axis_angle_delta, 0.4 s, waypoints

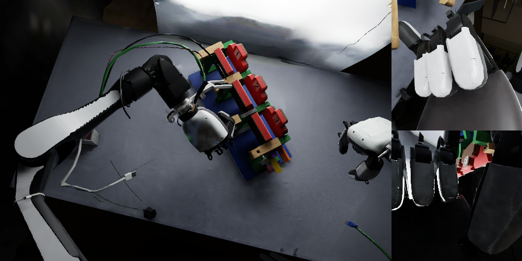R 384 -283 201, -42 46 -78, -89 -39 25, 44, tips 43 108 72, 47 38 78, 26 78 11, 41 75 -2, 54 74 -18. L 398 42 156, 3 -4 -100, -74 -67 0, 20, tips 40 -94 74, 40 -47 77, 23 -72 15, 36 -75 1, 52 -72 -12. Camera 174 47 985, 24 6 -97, 25 -97 0

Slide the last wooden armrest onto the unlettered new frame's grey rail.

right position: 0.0 0.3 0.0; rotation: 0.39 0.37 0.84 0.2; gripper: 5.0; thumb: 0.0 -0.1 0.0; index: 0.0 0.1 0.0; middle: 0.0 0.0 0.0
left position: 0.6 -0.5 -0.3; rotation: -0.30 0.95 0.00 1.2; gripper: 0.0; thumb: 0.0 0.0 0.0; index: 0.0 0.0 0.0
